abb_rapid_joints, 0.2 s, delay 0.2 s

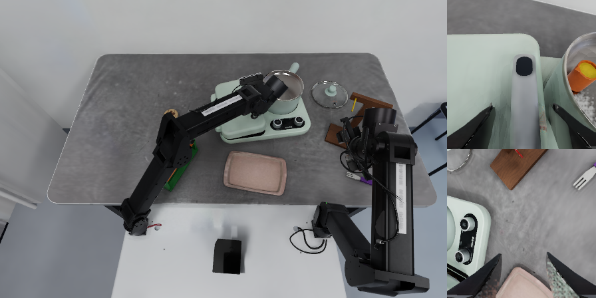R joints -10 46 64 -75 -2 62, 183 -337 219, 49 -10 -87, -84 -34 -43, 39. L joints -53 134 125 -44 -38 -52, 439 -85 153, 77 2 -63, 16 -97 16, 48. Camera -177 5 860, 49 2 -87, 2 -100 -1
T_ROB_R: MoveAbsJ [-10.1,46.4,63.8,-74.6,-1.6,62.0], vmax, fine, tool0;
T_ROB_R: g_MoveTo 38.9;
T_ROB_L: MoveAbsJ [-53.2,134.3,125.3,-43.8,-38.1,-51.8], vmax, fine, tool0;
T_ROB_L: g_MoveTo 47.6;

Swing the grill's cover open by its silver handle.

T_ROB_R: g_MoveTo 40.5;
T_ROB_L: MoveAbsJ [-52.7,134.8,124.0,-41.4,-37.0,-50.6], vmax, fine, tool0;
T_ROB_L: g_MoveTo 4.0;
